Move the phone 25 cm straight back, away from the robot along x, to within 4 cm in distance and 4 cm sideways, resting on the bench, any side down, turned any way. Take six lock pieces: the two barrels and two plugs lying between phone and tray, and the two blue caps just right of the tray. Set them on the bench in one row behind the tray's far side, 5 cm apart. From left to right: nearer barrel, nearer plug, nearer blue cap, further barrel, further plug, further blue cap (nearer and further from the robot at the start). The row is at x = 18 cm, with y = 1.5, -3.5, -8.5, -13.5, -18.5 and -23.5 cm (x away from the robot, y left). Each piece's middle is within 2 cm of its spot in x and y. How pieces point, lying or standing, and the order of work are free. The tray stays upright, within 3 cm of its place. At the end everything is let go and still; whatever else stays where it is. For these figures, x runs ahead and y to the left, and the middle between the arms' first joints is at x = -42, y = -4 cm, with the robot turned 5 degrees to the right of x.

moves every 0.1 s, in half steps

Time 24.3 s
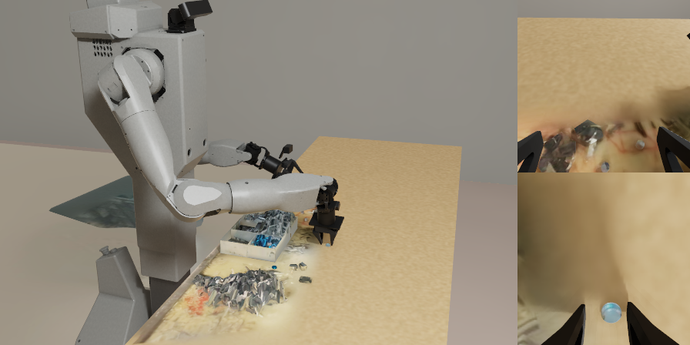C520 R554719669508597522592501462033e446664628 L539689736586538465463498407090e389677788

R491436486501500497500
R482436470
R465460451500500496500
R454476440501500497500
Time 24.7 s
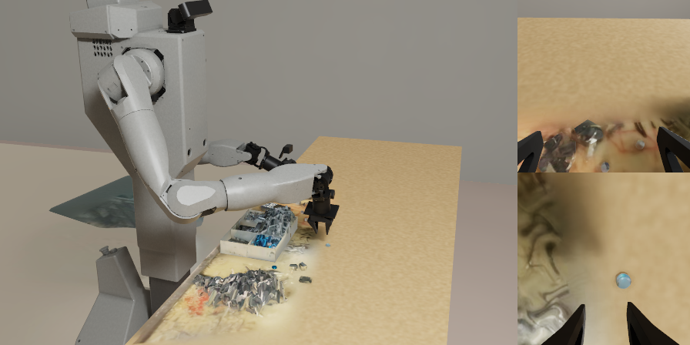C520 R550708665510597524593499464033e441663621 L539689736586538465463498407090e389677788

R445490440502498499500
R441502445
R440504450502498499500
R441498452
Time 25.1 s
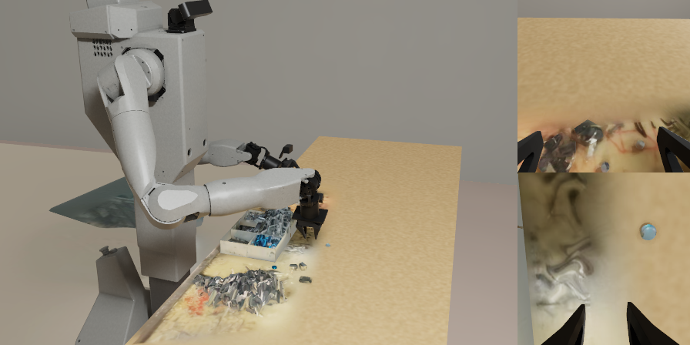C520 R539708656509596525594500465033e430663612 L539689736586538465463498407090e389677788

R444494448503498497500
R445494444
R443496445501498497500
R440498448
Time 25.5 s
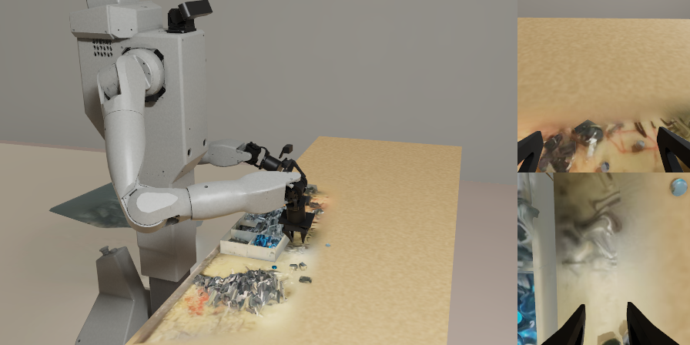C520 R527707647510596528594500467033e418662605 L539689736586538465463498407090e389677788

R442498449502498499500
R442498449e438474455
R443500447501498497500e438470455
R448498447
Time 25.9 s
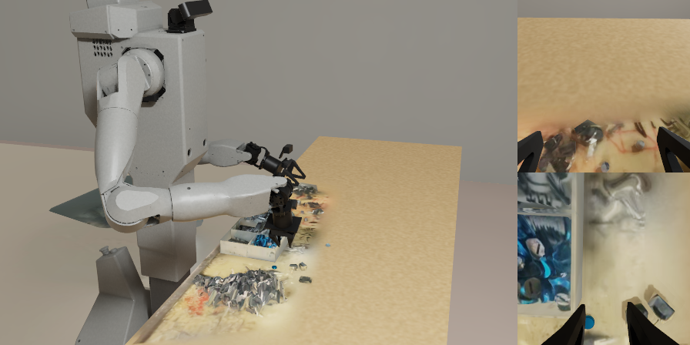C520 R517706638510595530595500468033e407658598 L539689736586538465463498407090e389677788

R462502463
R473510474
R481514484
R481516484
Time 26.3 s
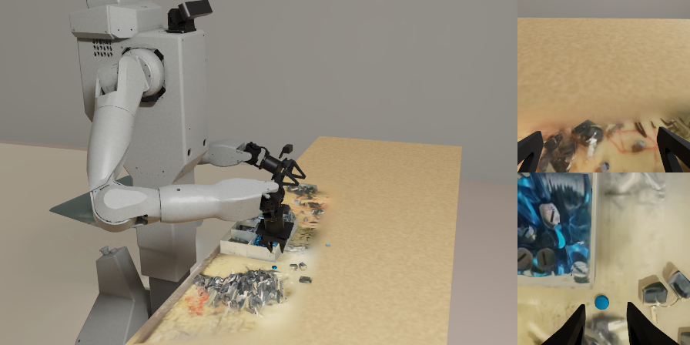C520 R511709634510595530595500468033e400657595 L539689736586538465463498407090e389677788

R482514481
R492506484
R498506490
R502510495
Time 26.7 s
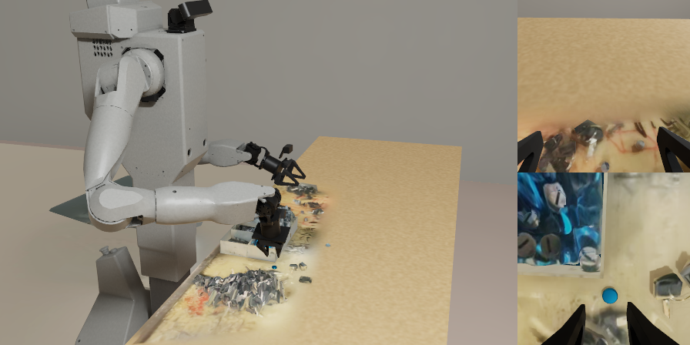C520 R509711632510595529595500468033e398656594 L539689736586538465463498407090e389677788

R503512497
R503512497
R503514497
R504510500
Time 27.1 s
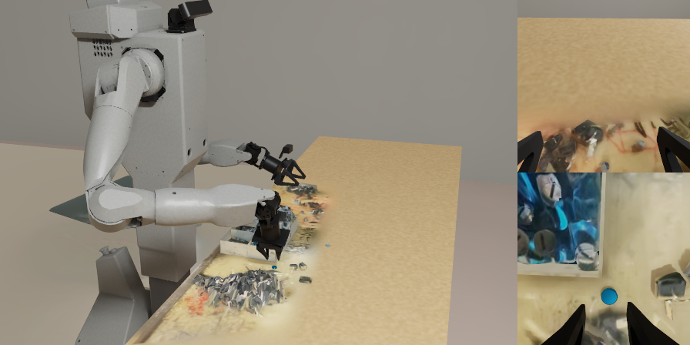C520 R509713631510595529595500468033e397657595 L539689736586538465463498407090e389677788

R504504500
R506498498
R506496498
R506498498
R504498499
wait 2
R504512500
R505522502
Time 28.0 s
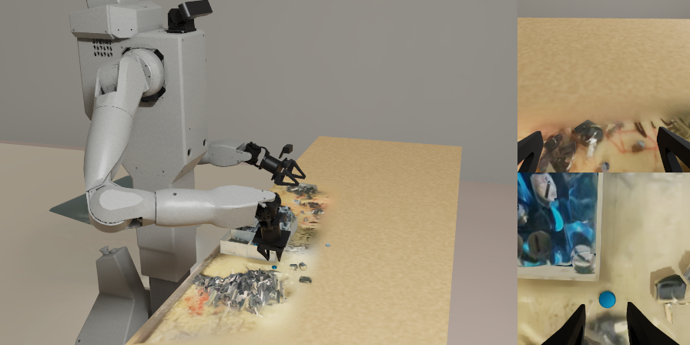C520 R510715631511595529595499468033e397657595 L539689736586538465463498407090e389677788

R506520504
R501518504
R499516503
R498518501
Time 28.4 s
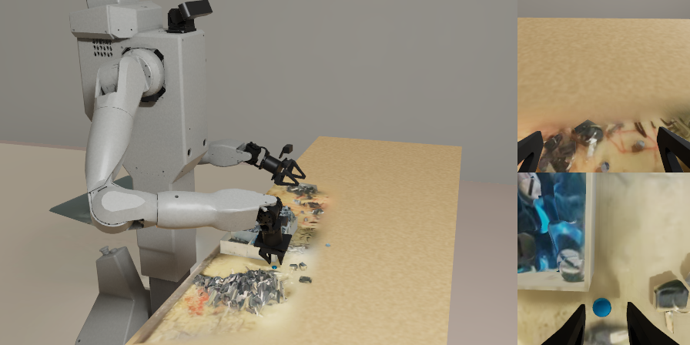C520 R511717631512595530595499468033e398659597 L539689736586538465463498407089e389677788

R496520501
R497520503
R496518501
R496512501
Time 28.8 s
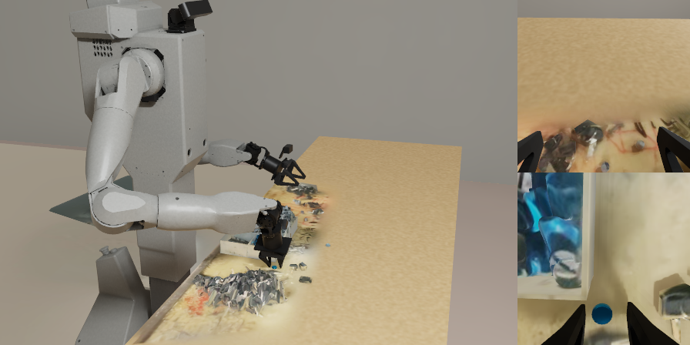C520 R511720631511595530595499468033e398659598 L539689736586538465463498407089e389677788

R496510501
R496508501
R496508501
R496508501
R496508501
R496508501
R496508501
R496508501
R496508501501500502476
R496508501501500502476
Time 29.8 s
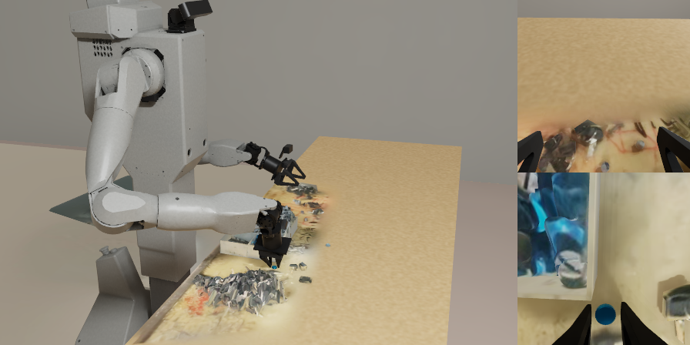C520 R510720632510595531595500468019e398659598 L539689736586538465463498407089e389677788

R502508499500500500486
R504508499499500498494
R504508499499500498494
R504508499499502498494
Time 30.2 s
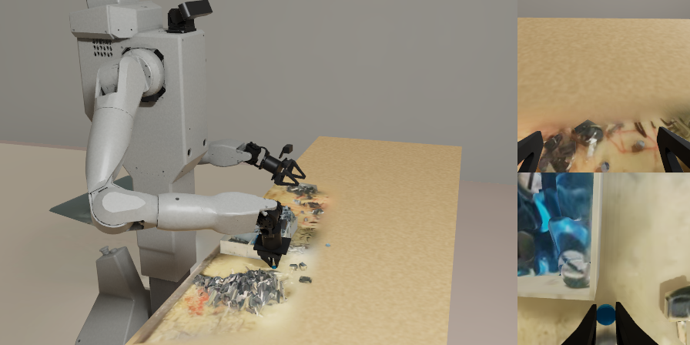C520 R510720632510594531595501469015e398659597 L539689736586538465463498407089e389677788

R504506499
R504508499
R503508497
R504508499
R504508499
R504508499
R504508499
R504508499
R504482499
R504456499
R512432498
R518422497
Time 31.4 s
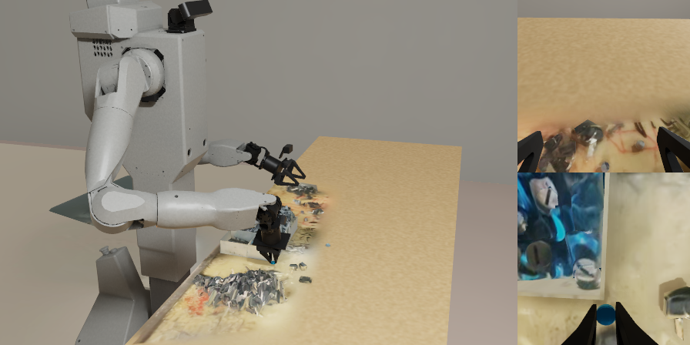C520 R509715633509595531595501469015e399658597 L539689736586538465463498407089e389677788

R550436492
R571450495499504496490
R583472499499506498490
R581486506500506500490
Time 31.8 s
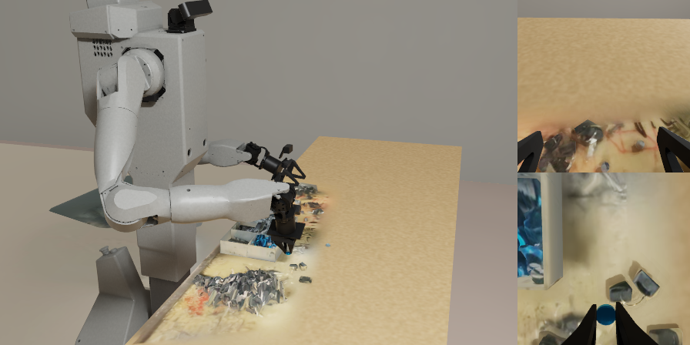C520 R522708631512595530594499466015e409658598 L539689736586538465463498407089e389677788

R580496508
R581494506502504499490
R582496503501506497490
R578502503
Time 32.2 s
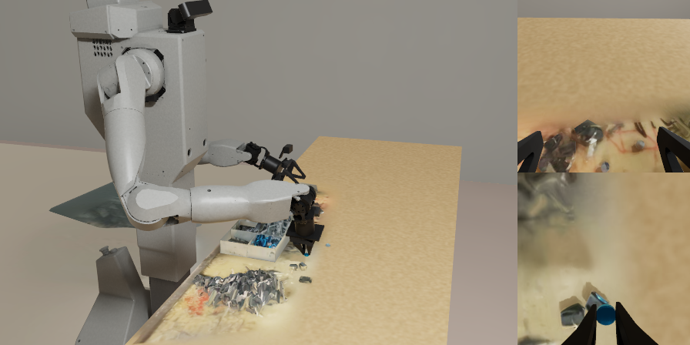C520 R536710632512595530593500462015e422659603 L539689736586538465463498407089e389677788

R549502505
R534510504
R526518501
R523526498
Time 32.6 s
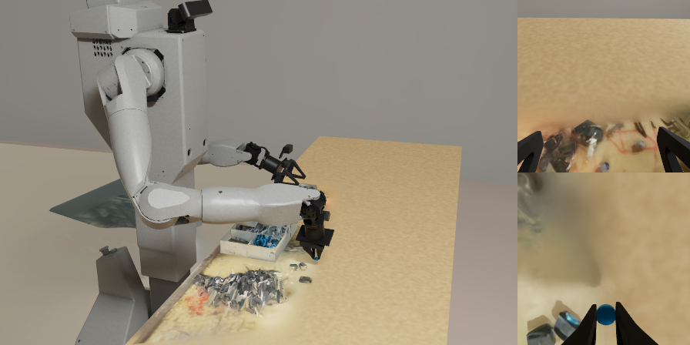C520 R543714632512595530592500462015e428660607 L539689736586538465463498407089e389677788

R517516500
R510510505
R506508500
R504508499
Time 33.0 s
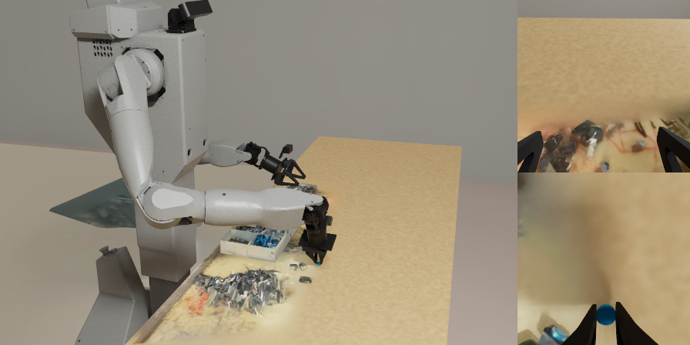C520 R544718633513595530593500462015e430661609 L539689736586538465463498407089e389677788

R501510497
R500510500
R500510500
R501508502
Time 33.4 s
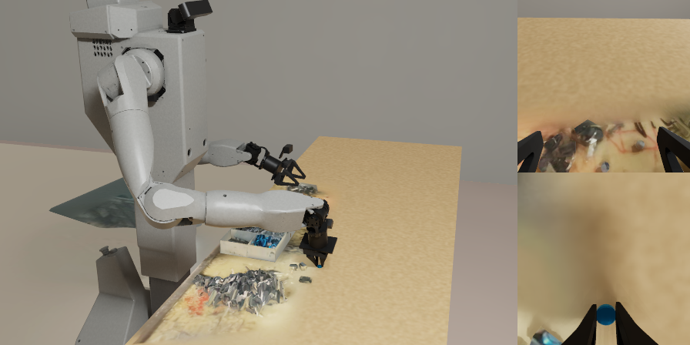C520 R545720632513595530593499462015e430661610 L539689736586538465463498407089e389677788

hold
hold
hold
hold
R502498499500502500519 L475510503506504511489
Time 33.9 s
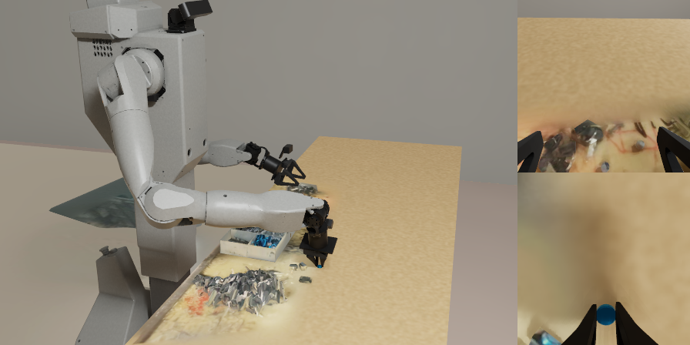C520 R545720632513595530593499462016e431661610 L539690736586539466463498407087e388677789

R502498499500502500519 L453520505512508521489
R500498500501500502516 L437526509514510527495
R494500502 L437524509514510525500
R498474501 L438524506514512525500
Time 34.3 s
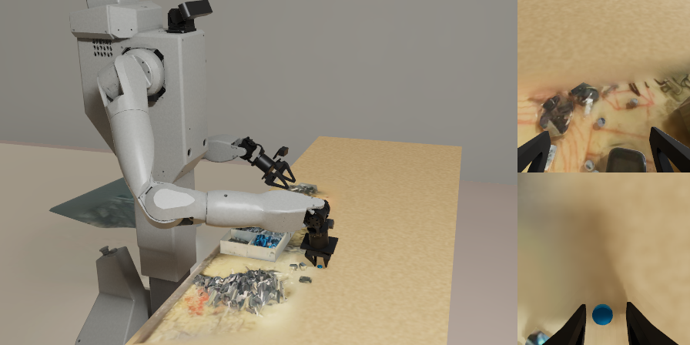C520 R546720632513595529592499462032e431661610 L528694738576556466459500409078e385674794

R500446500 L438526506514512527500
R498432490 L440528510516510526500
R498428477 L441530507516510524500
R490440457 L450540504514512525500
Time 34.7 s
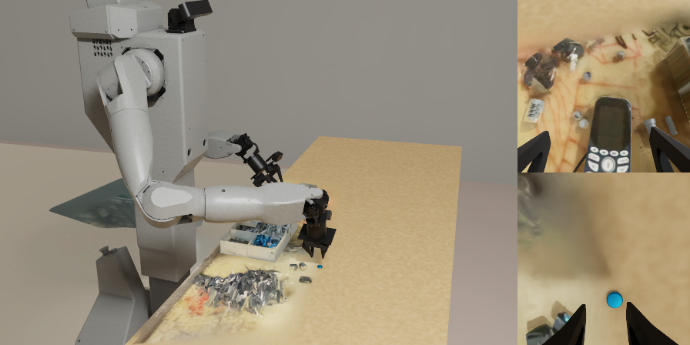C520 R543711632511595530593501463032e430659606 L516700739562572467452501412078e384671801

R483450444 L460550507514512527500e555484612
R477466434 L481546505510506515500
R472478431 L491550505507506508500e558486596
R470484432 L495542510507504506500e539488564
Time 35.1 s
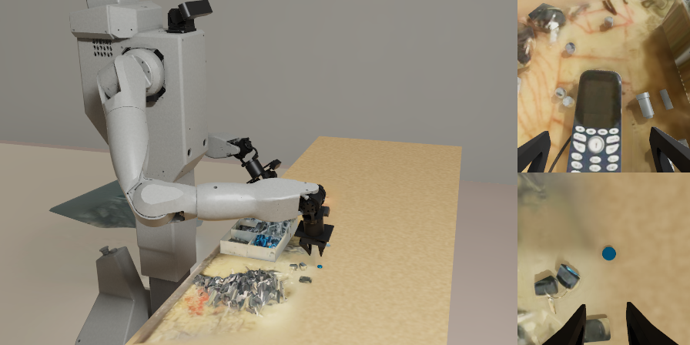C520 R540704621512595529593500462032e425655600 L512708739553578467448499414078e391670813

R469488435e465474460 L498520507
R470492443e466474461
R476490443 L503496497
R483488455 Le513496518
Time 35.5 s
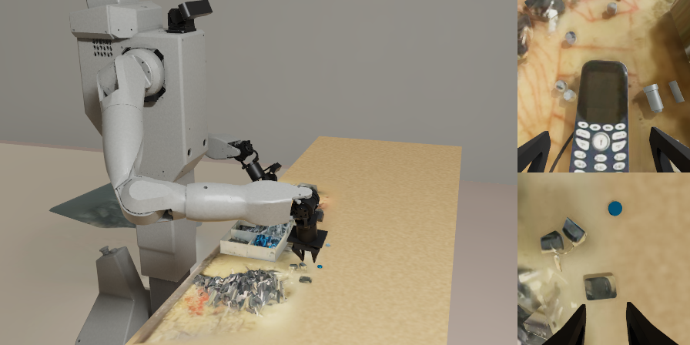C520 R533704610511595529592501462032e420651594 L512710740552579468448500414078e393669817

R491492476 Le517494523
R493492481
R491494482 L502500506
R492494479
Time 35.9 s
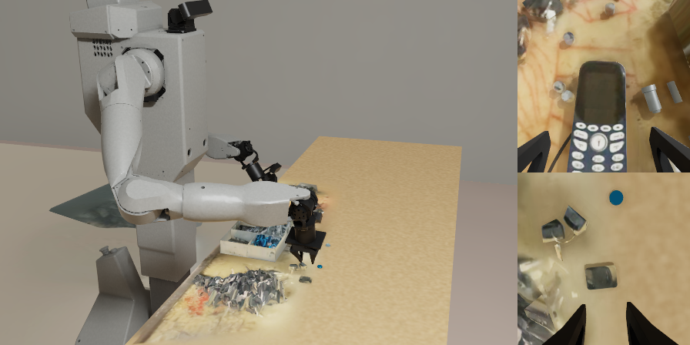C520 R532703608511595529593501462032e418650592 L512710740552579468448500415078e395668820

R492492478e487484482 Le519492527
R494492479e488482481 Le523490534
R493490477 L501498504
R497488480
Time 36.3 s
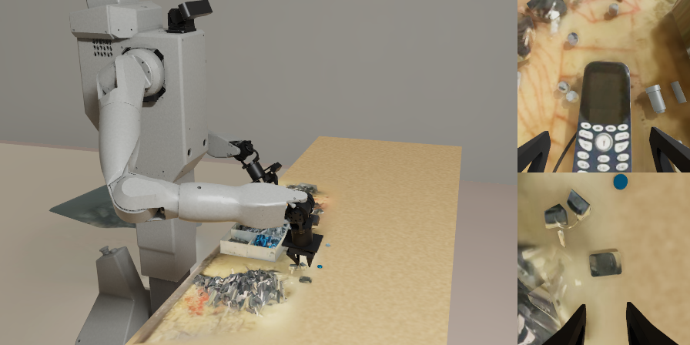C520 R530704604511595529592501462032e416648590 L512710740553579469448501415078e398667824

R501488485 L499500496
R501492491 Le519492523
R502492495 Le520492525
R502492495
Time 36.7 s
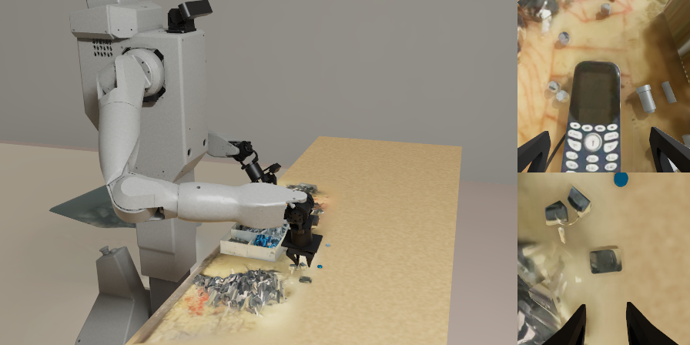C520 R529703604511595529593501462032e416648590 L511710739552579467447500415078e399667825

R502492495 L504500505
R503492497
R501494497
R501494497
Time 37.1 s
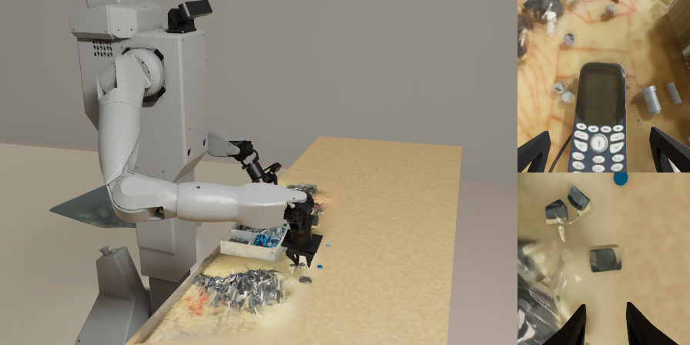C520 R529703603511595529593501462032e416648590 L512710740552579468448500415078e400667826

hold
hold
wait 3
L511512494500506500491
L521522488500512500491
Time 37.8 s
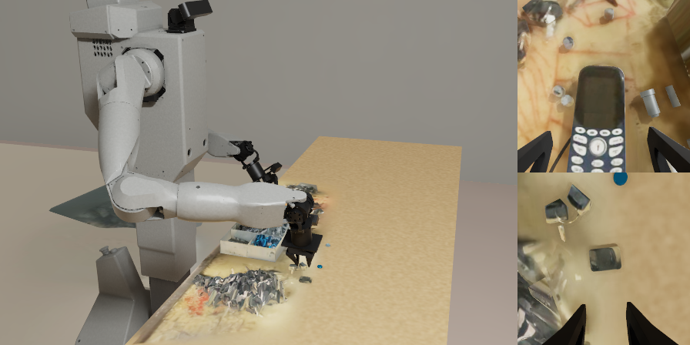C520 R529703603511595529593501462032e415648590 L513710738552579466446499416071e402667826

L527524488502512499494
L518522497503506497500e553494533
L506522498e538488533
L498522501
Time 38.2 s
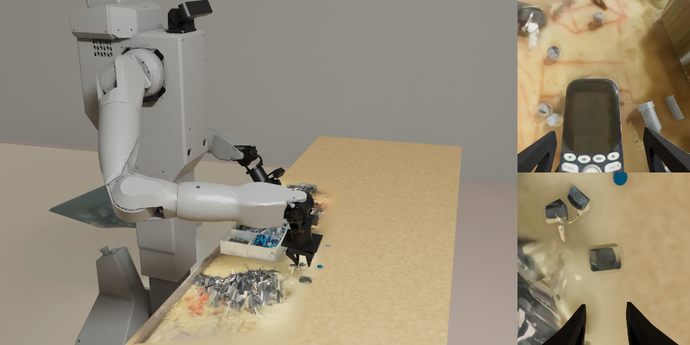C520 R529703603511595529593501462032e415648590 L515714736551578463442500418068e410666831

L501520508
L499518503
L500516500e526490522
L501518502e531488527
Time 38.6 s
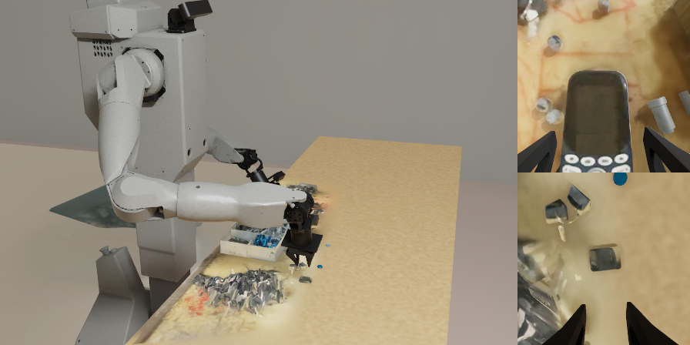C520 R529703603511595529593501462032e415648590 L515718736551578464443500418068e412665833

L499510503
L505504509
hold
hold
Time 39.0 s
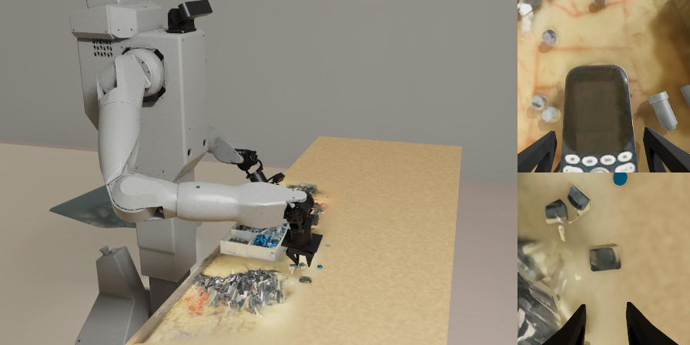C520 R529703603511595529593501462032e415648590 L515719737551578464442500418068e414664835

hold
L500500500500500500477
L500500500500500500477
L500500500500500500488
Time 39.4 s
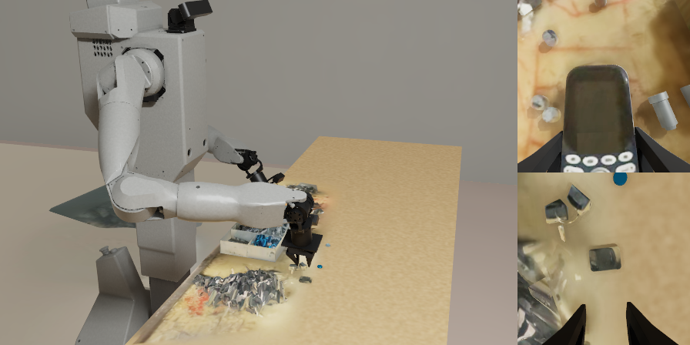C520 R529703603511595529593501462032e415648590 L515719737551578464442500418052e414664835

L500500500500500500494
L500500500501500502494
L500500500501500502494
L499500498498500501504
hold
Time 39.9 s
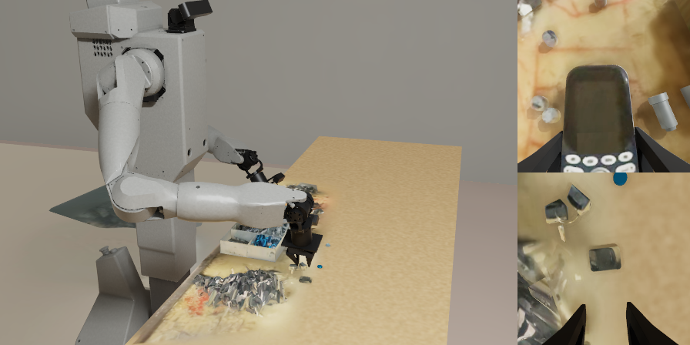C520 R529703603511595529593501462032e415648590 L515719737551578464442500418052e414664835

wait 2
L500474500
L500448500
L519440495
L537448486e555504509
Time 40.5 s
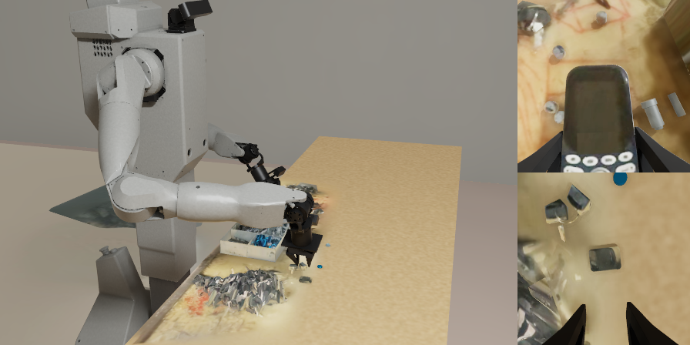C520 R529703603511595529593501462032e415648590 L516712736550579464443499418052e416664835

L557468481e579508506
L578476486
L581488489502500495500
L575494482e584510490
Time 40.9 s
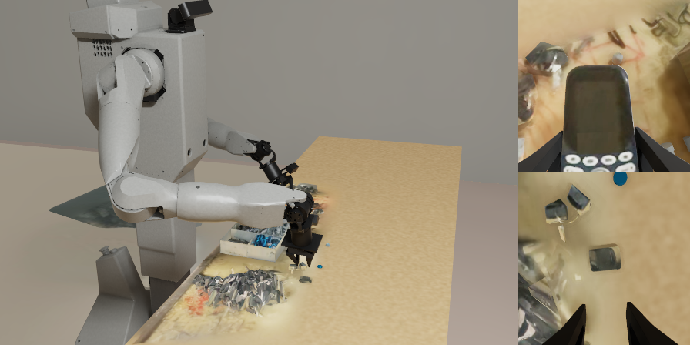C520 R529703603511595529593501462032e415648590 L529709733551579465443500418052e430667834

L571494478e590502496
L573492479
L586488489
L582490486e584496490
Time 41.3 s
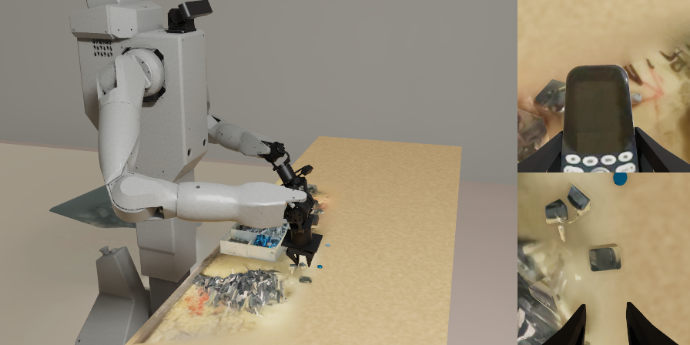C520 R529703603511595529593501462032e415648590 L542709730551579465443500418052e444668831

L574492481e588488495
L571494479
L584488490
L584486485e580486485
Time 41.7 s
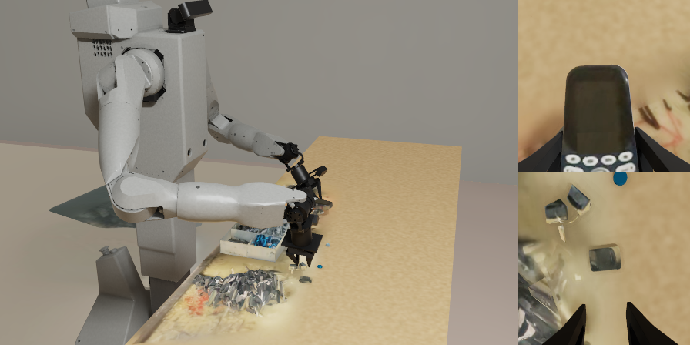C520 R529703603511595529593501462032e415648590 L555708726551579465443500418052e458667829

L574492481e584478490
L571494478
L586490491
L586490489e569482480
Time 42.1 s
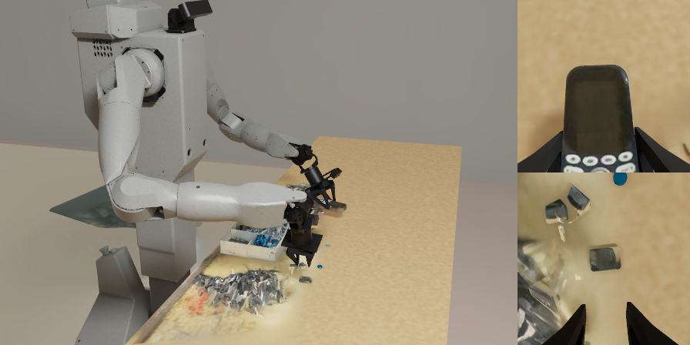C520 R529703603511595529593501462032e415648590 L568709723551579465443500418052e470664825

L549498488e556476496
L528512489
L530518499
L533526502
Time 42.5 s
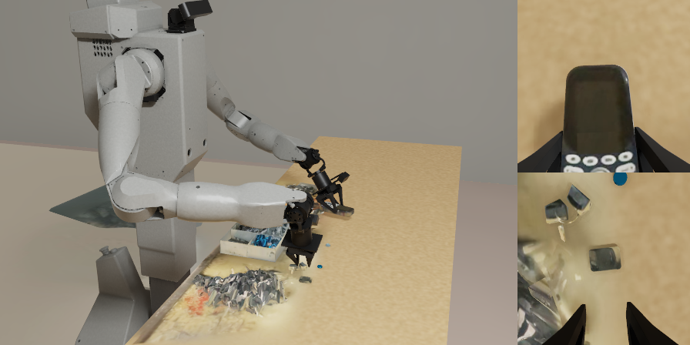C520 R529703603511595529593501462032e415648590 L573713721550579465442500418052e477662824

L523514498e532480501
L512510493e531478508
L507506495
L519504510
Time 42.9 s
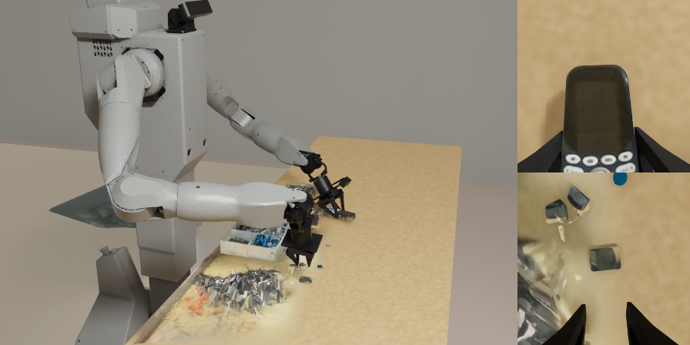C520 R529703603511595529593501462032e415648590 L574716718549579463442498419052e481660823

L510512509
L505512502e515486505
L504512500e517484506
L503510503
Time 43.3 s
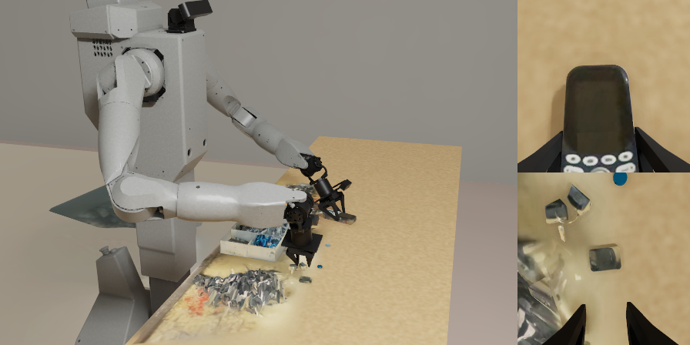C520 R529703603511595529593501462032e415648590 L574719718550578463442499419053e483659824

L510502509
L505504509
L503504507
L504504509
L503504507
L505502507
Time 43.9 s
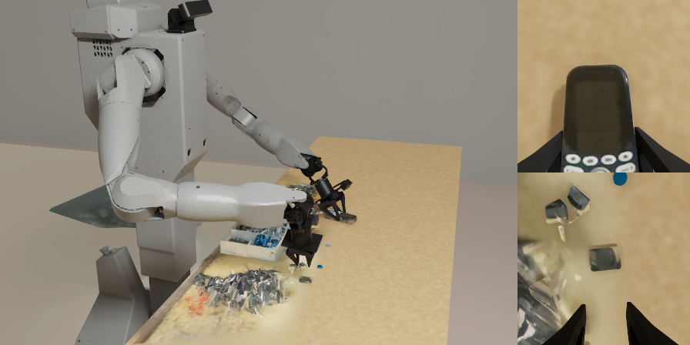C520 R529703603511595529593501462032e415648590 L575719718550578463442499419053e483658824

L502500506
hold
hold
hold
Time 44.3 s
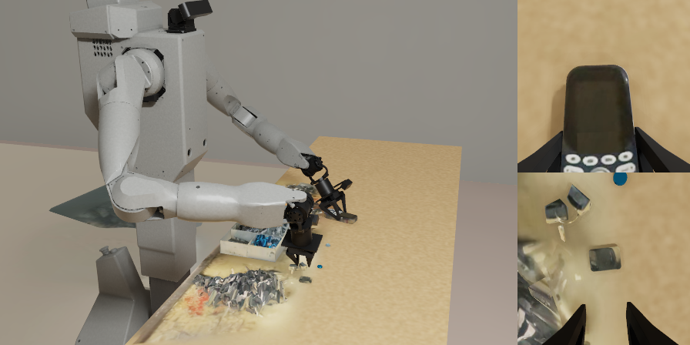C520 R529703603511595529593501462032e415648590 L576719719550578463442499418053e483658824

hold
hold
L499500498500500500523
L499500498500500500523
L499500498500502500516
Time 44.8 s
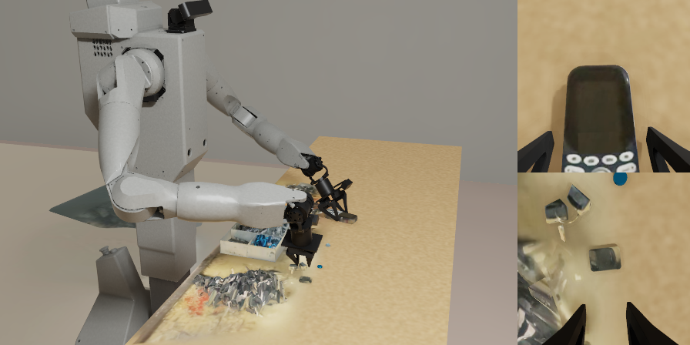C520 R529703603511595529593501462032e415648590 L576719719551578464442500418073e483658824

hold
hold
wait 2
L500474500
L500448500
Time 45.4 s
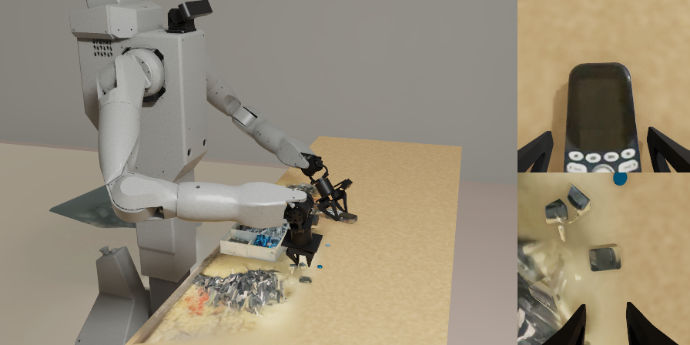C520 R529703603511595529593501462032e415648590 L575718720550579464442500419074e483657825

L478440500501514502478
L464442501502526499478
L445464512504534499488e520432563
L433482515506534500500e515430563
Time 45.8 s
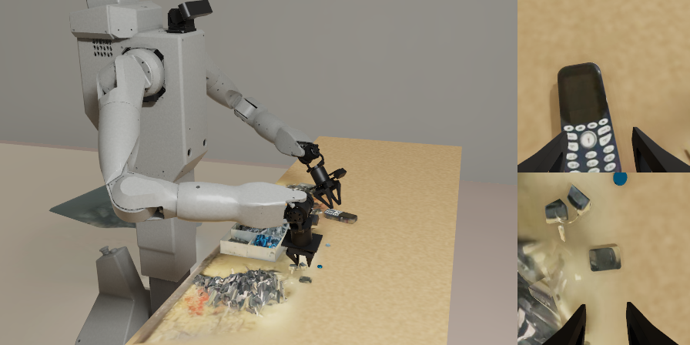C520 R529703603511595529593501462032e415648590 L567708720543579457429500430050e485649833

L427492515504534500500
L435486514504532499500
L434490512504532499500
L433490510504534499500
